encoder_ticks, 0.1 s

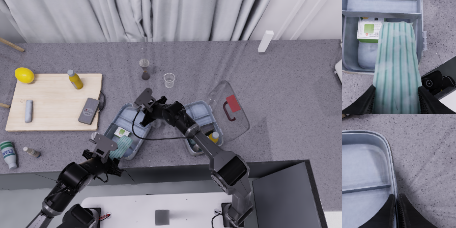R joints 38 111 -98 11 44 -20, 396 55 92, 37 49 -79, 79 -61 -1, 3. L joints -38 57 -60 4 68 -8, 193 166 155, 41 -25 -88, -50 -86 0, 39. Camera -1 0 1013, 38 -5 -92, -4 -100 4
2479,3310,933,2172,2546,1826,3,1618,2694,1365,2091,2820,1956,39

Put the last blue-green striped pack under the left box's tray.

2479,3320,916,2171,2569,1818,0,1636,2795,1359,2076,2790,1973,0
